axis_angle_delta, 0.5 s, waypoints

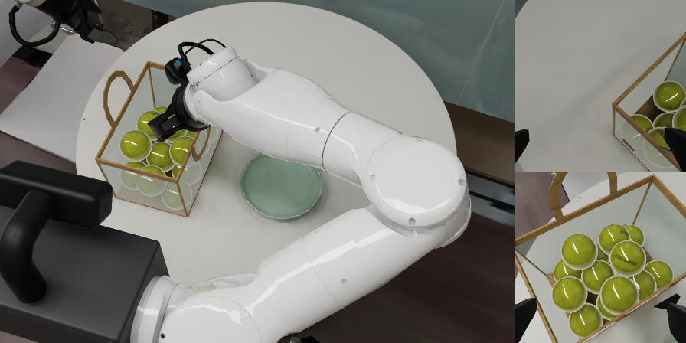R 399 11 316, 31 50 -81, 84 -54 0, 88. L 582 239 307, 42 -42 -81, -71 -70 0, 87. Camera -200 -302 1165, 52 14 -84, 27 -96 1

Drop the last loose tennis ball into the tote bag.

right position: -0.2 -0.3 0.6; rotation: 0.65 -0.76 0.01 0.5; gripper: 8.8
left position: 0.0 0.0 0.0; rotation: -0.96 -0.16 0.23 0.1; gripper: 8.8
